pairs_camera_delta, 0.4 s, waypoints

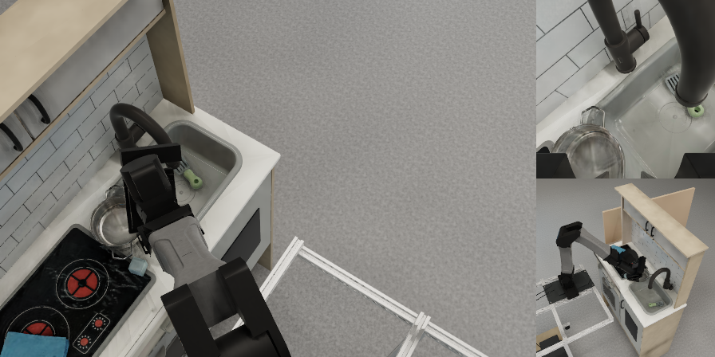R -214 66 1019, -36 -21 91, 93 -14 34, 32. Camera 985, 0 -47 -88

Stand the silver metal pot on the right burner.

position x=-10 y=+0 z=+27 rotation rx=+0.0 ry=-0.2 rz=-0.1 grip=+1
